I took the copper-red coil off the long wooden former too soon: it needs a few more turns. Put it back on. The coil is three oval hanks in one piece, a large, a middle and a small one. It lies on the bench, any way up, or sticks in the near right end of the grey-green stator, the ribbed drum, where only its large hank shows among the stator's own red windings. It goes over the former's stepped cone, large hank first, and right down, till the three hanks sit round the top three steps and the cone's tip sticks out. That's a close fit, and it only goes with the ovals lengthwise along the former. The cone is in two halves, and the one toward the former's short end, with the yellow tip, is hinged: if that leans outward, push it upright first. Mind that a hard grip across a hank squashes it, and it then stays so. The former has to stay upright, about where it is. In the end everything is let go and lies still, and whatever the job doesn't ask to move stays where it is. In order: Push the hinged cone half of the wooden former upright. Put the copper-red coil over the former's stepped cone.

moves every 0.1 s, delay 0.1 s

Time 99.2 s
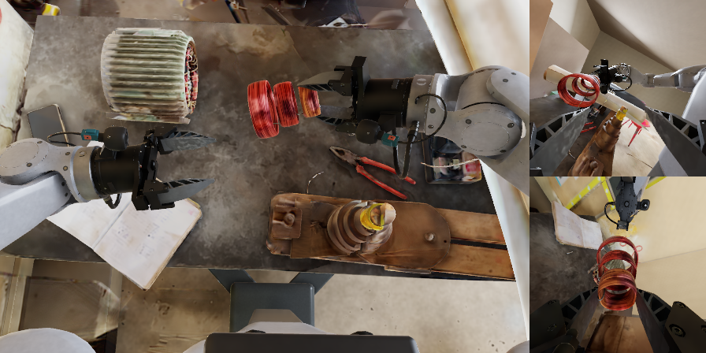C575 R513648325410536525475410537043e618607250 L482643297599495510506450413082e386597240

R505491508520486493500
R505491506521487493500
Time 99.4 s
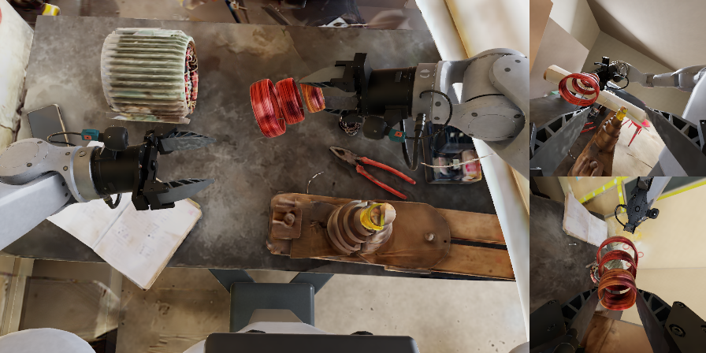C575 R514646326410537521466408519043e618607251 L482643297599495510506450413082e386597240

R507491499521487493500
R508491494520486493500
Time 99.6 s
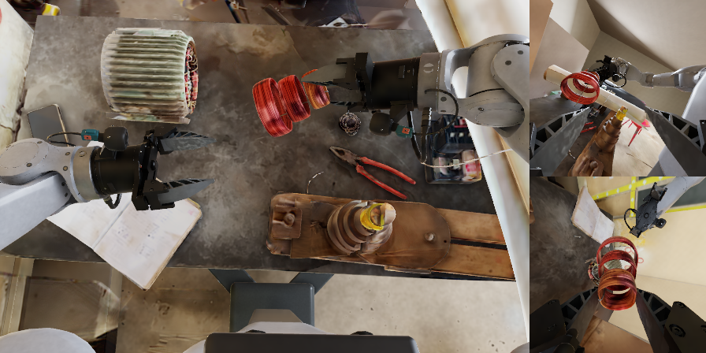C575 R515645326410539517460408500043e617607252 L482643297599495510506450413082e386597240

R510490487521486493500
R510489481521486493500
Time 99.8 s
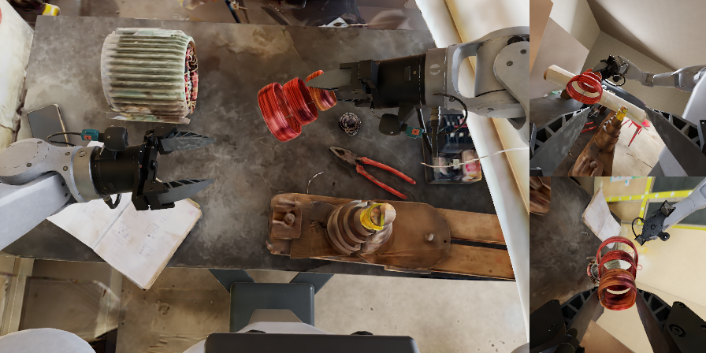C575 R517643325410542514456412481043e618606252 L482643297599495510506450413082e386597240

R512491474520486492500
R512492471520487493500
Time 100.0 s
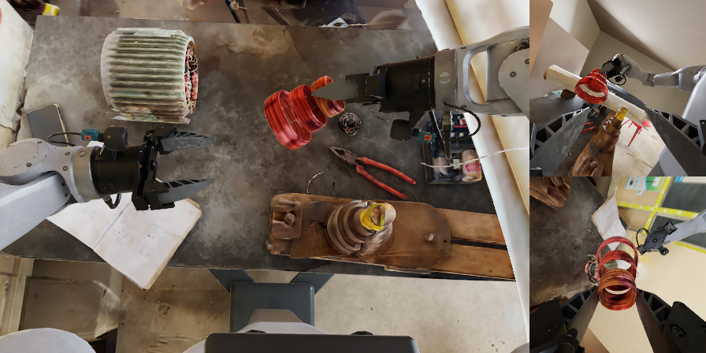C575 R519641320411545511455419462043e619604249 L482643297599495510506450413082e386597240

R513492470520487493500
R513492470520486492500
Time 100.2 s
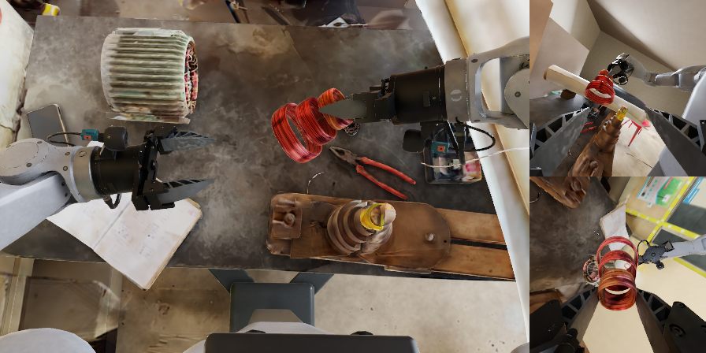C575 R521639314413548509456429446043e621601244 L482643297599495510506450413082e386597240

R513491471521486492500
R513490471521486493500
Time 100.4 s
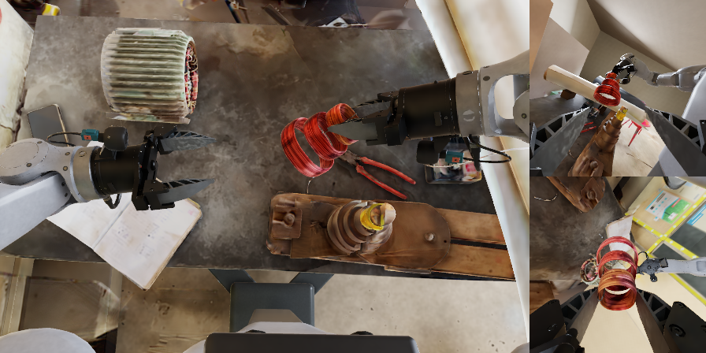C575 R524638308415552507459441431043e623597239 L482643297599495510506450413082e386597240

R514491471521486492500
R515492471521487492500
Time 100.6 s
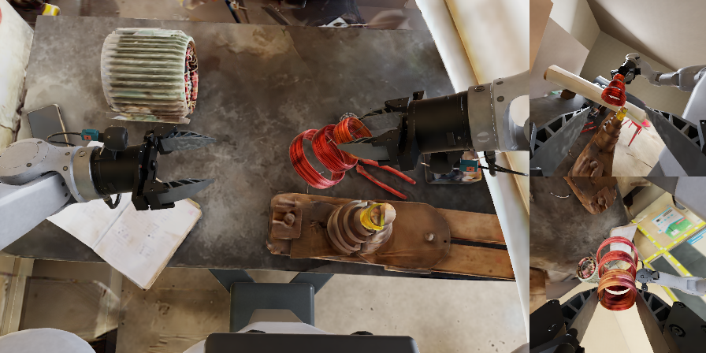C575 R526636302417555506464455418043e625593234 L482643297599495510506450413082e386597240

R521495468520487492500
R527499465520487492500
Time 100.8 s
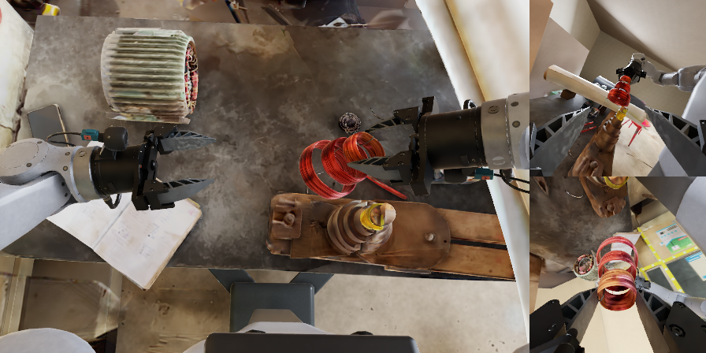C575 R529634295419558506472471409043e625588227 L482643297599495510506450413082e386597240

R530502469517489493500
R530505471514492494500
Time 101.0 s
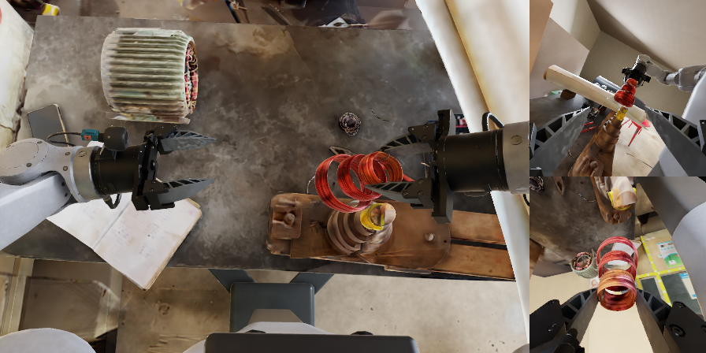C575 R535634289421561507481487403043e624582217 L482643297599495510506450413082e386597240

R522505480509495495500e490486465
R515505486504498497500e493495477
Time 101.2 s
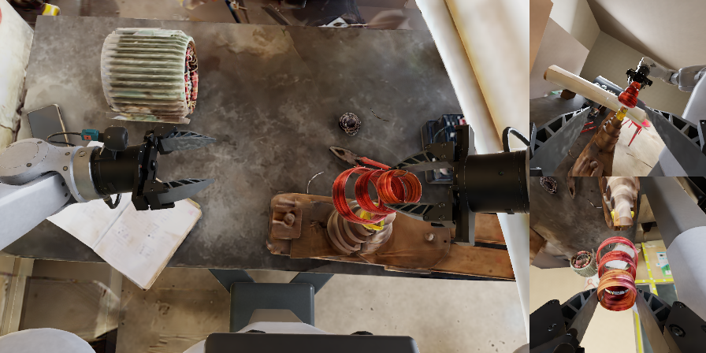C575 R540635283423563508487496401043e623577209 L482643297599495510506450413082e386597240

R505499496503499500500
R502500499
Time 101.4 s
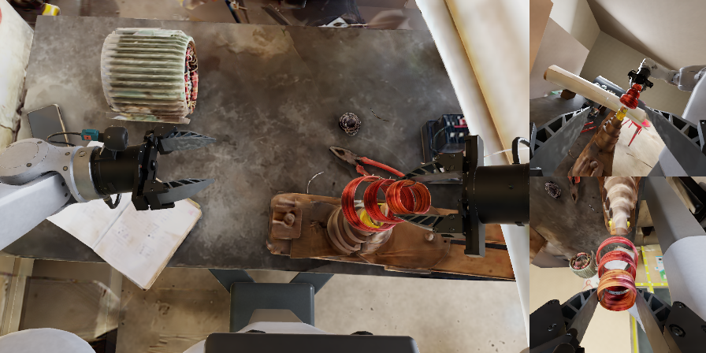C575 R542635281424564509488499401043e622576206 L482643297599495510506450413082e386597240

hold
hold
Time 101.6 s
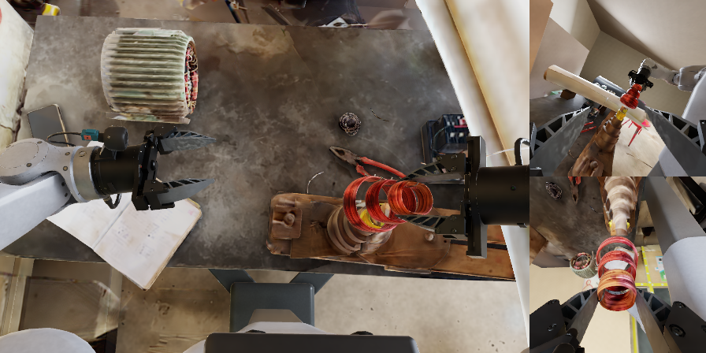C575 R542635281424564509488500401043e621576205 L482643297599495510506450413082e386597240

R500501500500500496500
R500501499499500493500
R498500499498499486500
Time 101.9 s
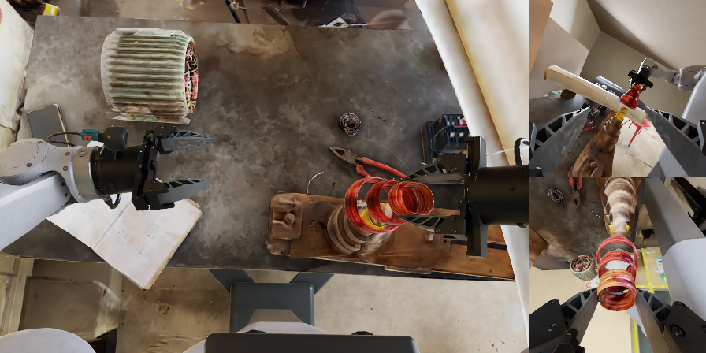C575 R543636281427567509487499401043e622576206 L482643297599495510506450413082e386597240

R498501499497498480500
R495499500497497478500
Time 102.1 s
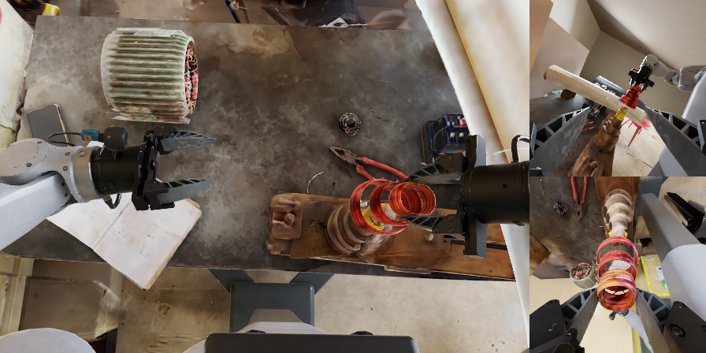C575 R544637281436577507487498401043e623578209 L482643297599495510506450413082e386597240

R494500500497497478500
R492512500499496487500
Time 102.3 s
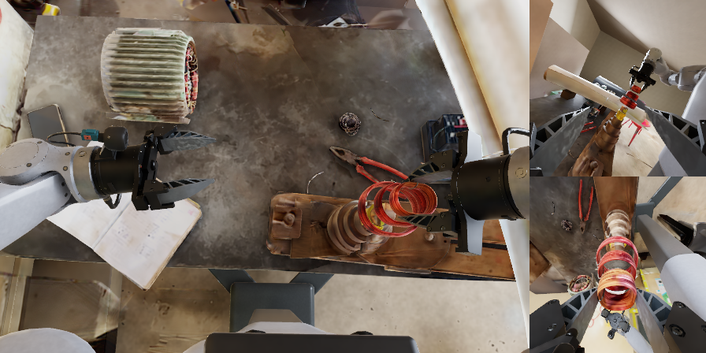C575 R544637281451587504486497401043e624581217 L482643297599495510506450413082e386597240

R491526499500497496500
R497534497
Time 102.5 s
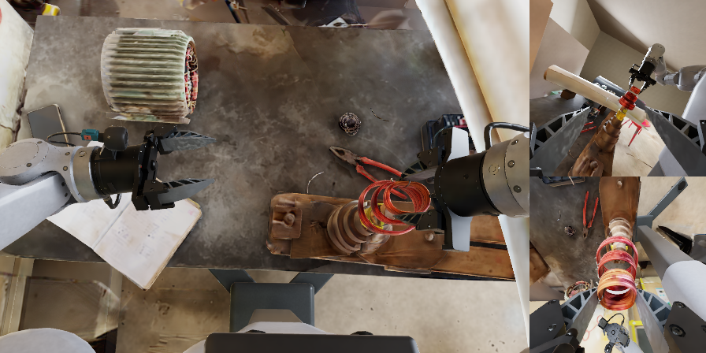C575 R543640282458590504489499401043e625585224 L482643297599495510506450413082e386597240

R499535496
R500531496
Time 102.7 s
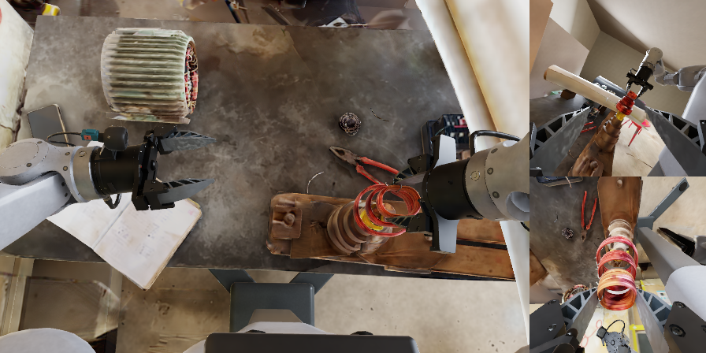C575 R542647282458591504489499401043e625586225 L482643297599495510506450413082e386597240

R499527496
R499518498
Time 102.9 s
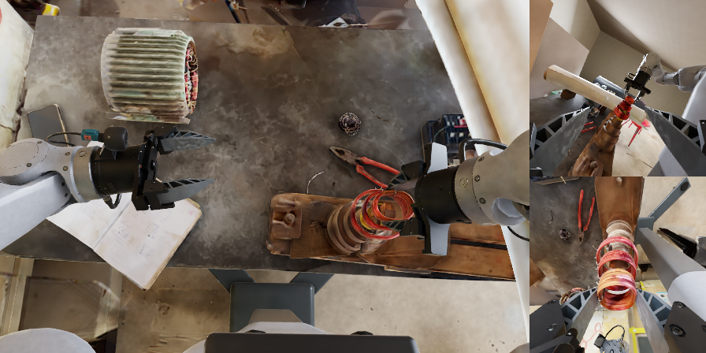C575 R542653281458591503489499401043e625587225 L482643297599495510506450413082e386597240

R500511498
R501506500
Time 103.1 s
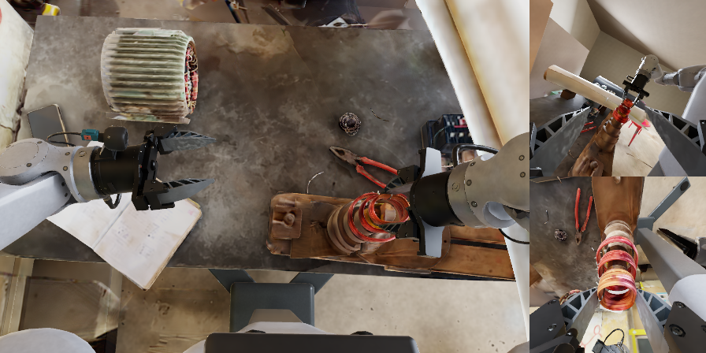C575 R542656281458591503489498401043e625587226 L482643297599495510506450413082e386597240

R501503500
hold
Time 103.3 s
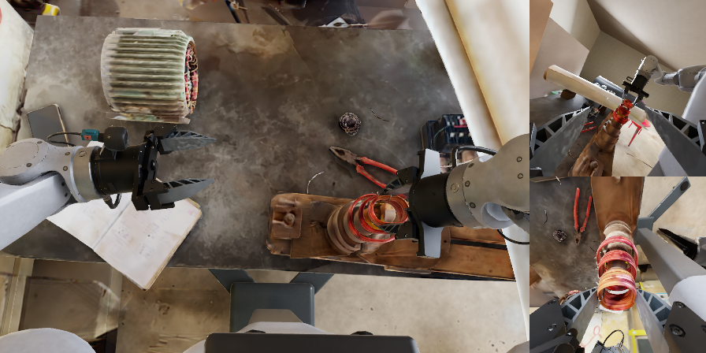C575 R542657281458591502489498401043e625587226 L482643297599495510506450413082e386597240

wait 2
R500503501
R501506501499502500500
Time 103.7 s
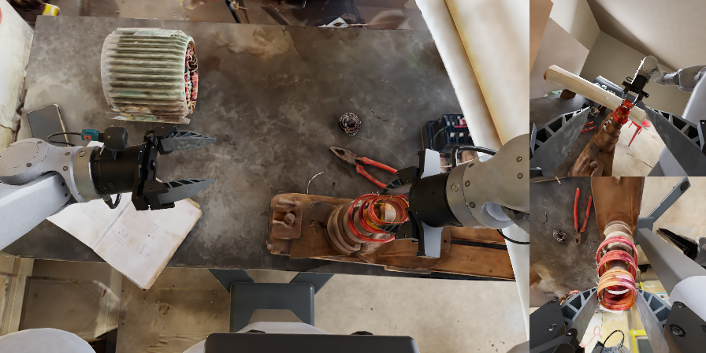C575 R542657281458591502489498401043e625587226 L482643297599495510506450413082e386597240

R500510500
R500512499
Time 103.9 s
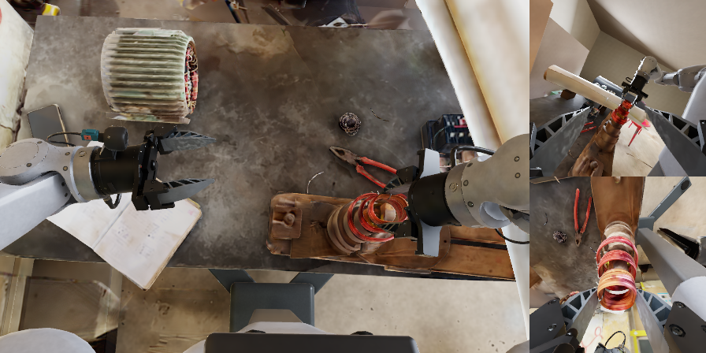C575 R543658281458591503488497401043e625588226 L482643297599495510506450413082e386597240

R500508498
R500507499
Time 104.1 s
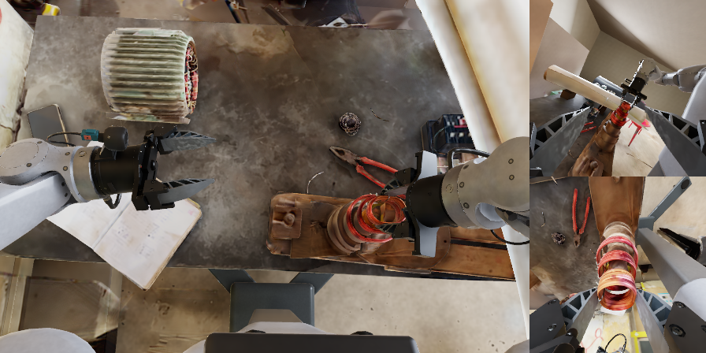C575 R543660281458591503487497401043e625588227 L482643297599495510506450413082e386597240

R500509500
R500509499
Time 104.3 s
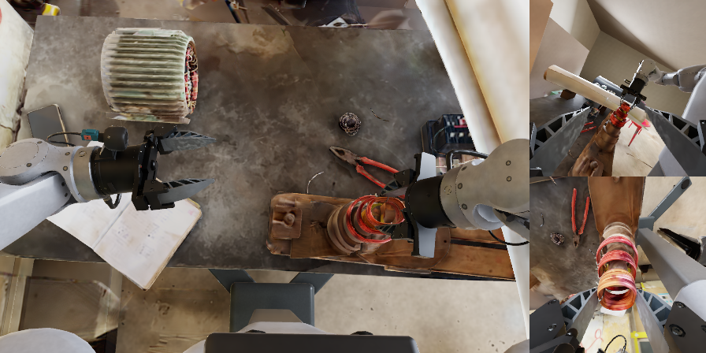C575 R543662281458591503487497401043e625588227 L482643297599495510506450413082e386597240

R500508499
R500508500
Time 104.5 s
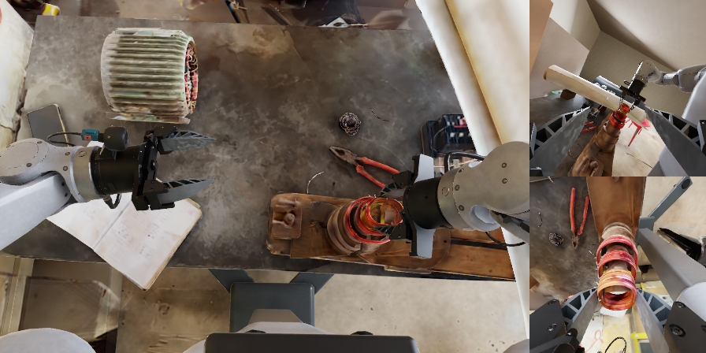C575 R543664281458591503487497401043e625589227 L482643297599495510506450413082e386597240

R499508499
R499507499
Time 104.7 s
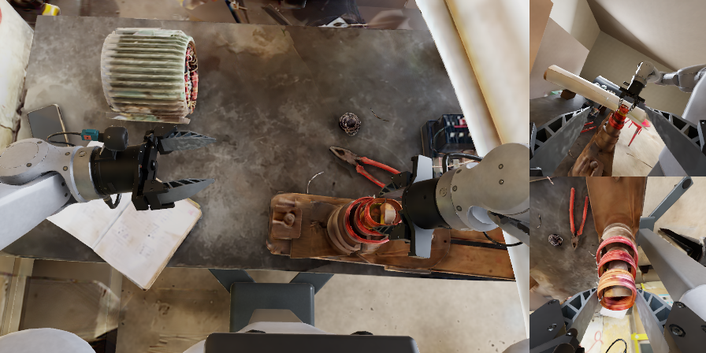C575 R543665281458591503487497401043e625589228 L482643297599495510506450413082e386597240

R500506499
R500505500
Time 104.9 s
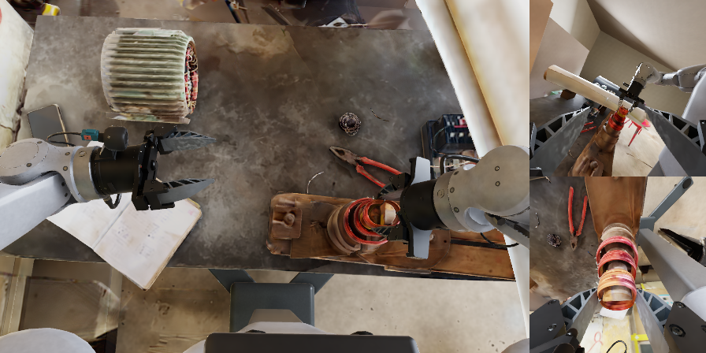C575 R543667281458591502487497401043e625590228 L482643297599495510506450413082e386597240

R500504500
R500504500
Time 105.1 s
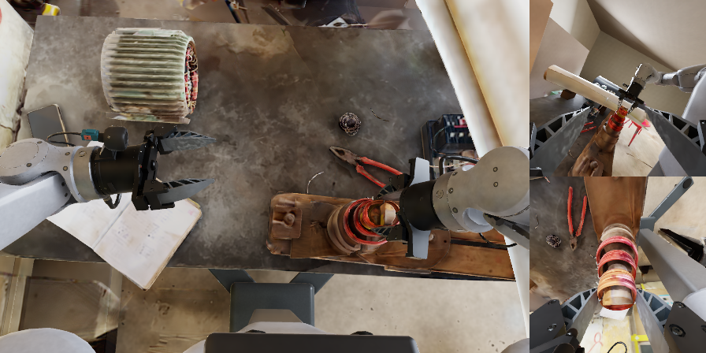C575 R543668281458591502487497401043e625590228 L482643297599495510506450413082e386597240

R500504499
R500504499
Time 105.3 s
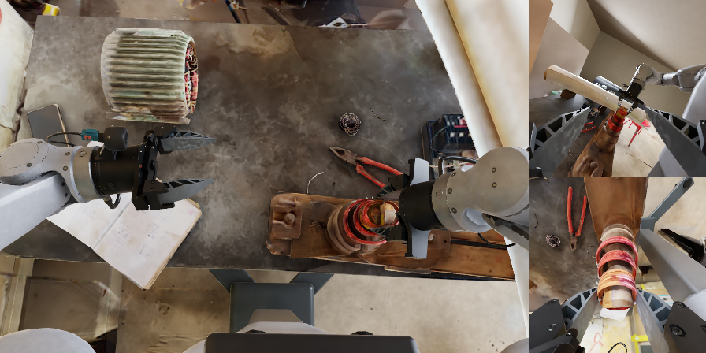C575 R543668281458591502487497401043e625590228 L482643297599495510506450413082e386597240

R499504500
R499504500
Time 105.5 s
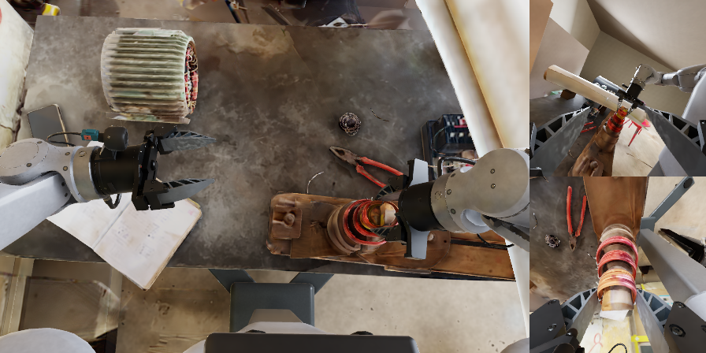C575 R543669281458591502487497401043e625590228 L482643297599495510506450413082e386597240

R500504499
R500504499
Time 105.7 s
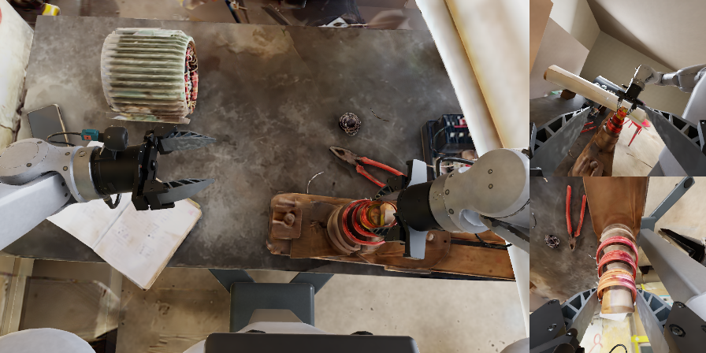C575 R542670281458591502487497401043e625591229 L482643297599495510506450413082e386597240

R500505500
R500505500
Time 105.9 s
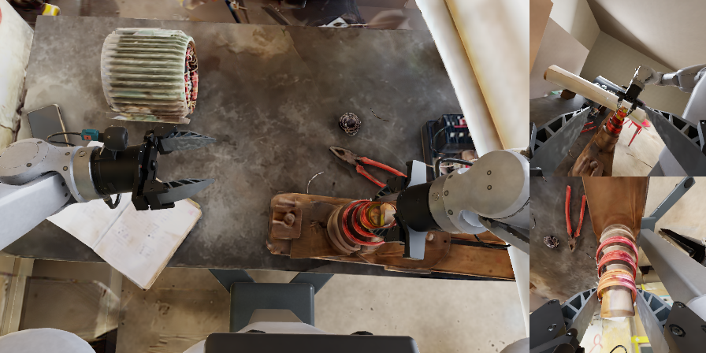C575 R543671281458591503487497401043e625591229 L482643297599495510506450413082e386597240

R500504499
R500503499
